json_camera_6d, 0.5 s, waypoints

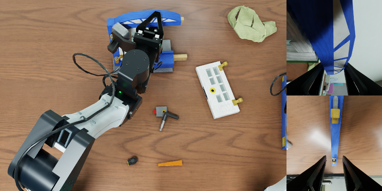R 447 45 878, -2 50 87, 99 14 -5, 38. L 33 -189 761, 29 -90 32, 0 -34 -94, 43. Camera 901, 0 -34 -94
{"right": {"position": [0.447, 0.045, 0.878], "rotation": [0.147, -0.856, 0.495, 0.989, 0.139, -0.053], "gripper": 0.038}, "left": {"position": [0.033, -0.189, 0.761], "rotation": [-0.957, -0.271, 0.100, -0.003, -0.336, -0.942], "gripper": 0.043}}

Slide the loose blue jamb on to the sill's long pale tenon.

{"right": {"position": [0.447, 0.048, 0.886], "rotation": [0.148, -0.858, 0.493, 0.989, 0.138, -0.057], "gripper": 0.038}, "left": {"position": [0.033, -0.189, 0.761], "rotation": [-0.957, -0.271, 0.100, -0.003, -0.336, -0.942], "gripper": 0.000}}
